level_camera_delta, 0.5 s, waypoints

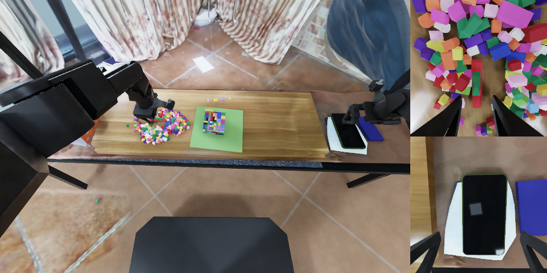R 558 545 377, -1 97 26, 100 1 -2, 100. L -211 592 425, 1 100 1, -9 1 -100, 39. Base. Camera 612, 0 87 50, 100 0 0

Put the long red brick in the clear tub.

R500500500500500500501 L497499508500500501502 B500500500
